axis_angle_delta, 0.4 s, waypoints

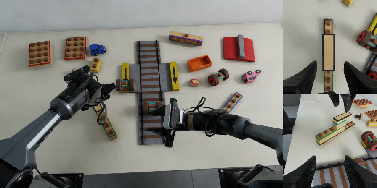R 203 -7 129, 18 86 -49, 98 -19 2, 55. L 286 194 146, 27 12 -95, 46 -89 2, 54. Camera -25 34 827, 43 -1 -90, -3 -100 0

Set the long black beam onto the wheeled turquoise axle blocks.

right position: -0.2 -0.4 -0.8; rotation: -0.62 0.78 -0.10 1.2; gripper: 5.6
left position: -5.6 -2.9 -2.1; rotation: -0.31 0.83 0.47 2.3; gripper: 5.6
